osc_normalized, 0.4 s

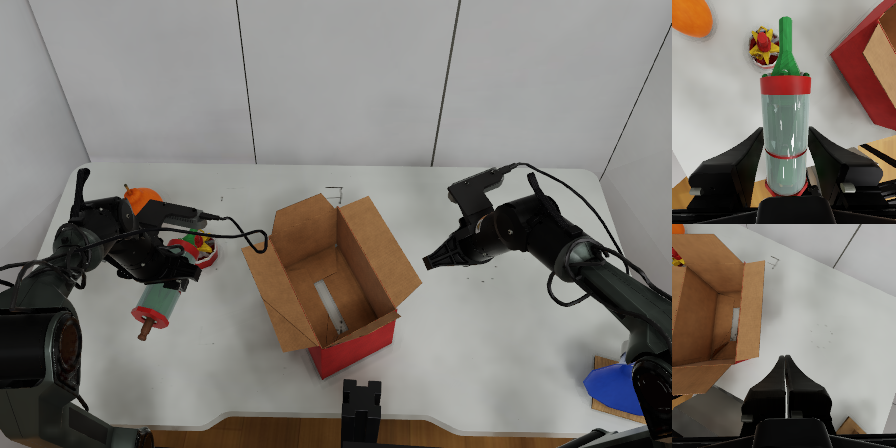R 316 -170 211, 41 21 -88, 46 -89 0, 0. L 291 300 152, 22 -10 -97, -25 -97 5, 56. Camera -235 9 980, 62 1 -79, 2 -100 0

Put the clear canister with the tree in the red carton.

[0.000, 0.000, 0.000, 0.000, 0.000, 0.000, 1.00, 0.043, -0.262, 0.113, -0.083, -0.013, 0.180, 0.71]
